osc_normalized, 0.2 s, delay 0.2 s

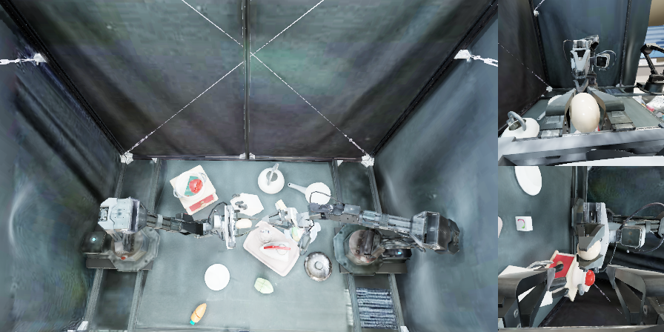R 53 -79 244, -10 93 -36, -3 35 93, 60. L 48 -35 233, 8 -98 21, -100 -8 -1, 22. Camera -228 -13 1246, 45 0 -89, 1 -100 0

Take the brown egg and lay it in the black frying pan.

[0.000, 0.000, 0.000, 0.000, 0.000, 0.000, -1.00, 0.017, -0.122, 0.013, -0.004, 0.003, -0.001, 0.67]
